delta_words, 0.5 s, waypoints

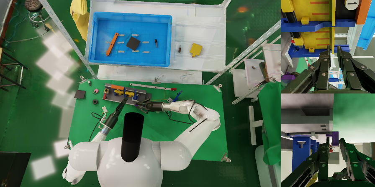R -18 1296 307, -82 55 16, -19 0 -98, 20. L -101 1203 334, 51 0 86, 0 -100 0, 13. Camera 1347, 1 95 30, 100 -1 0

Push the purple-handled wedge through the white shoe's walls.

R right 1 up 2 away 3 tipaway 0 close 1 L right 0 tipaway 0 open 1
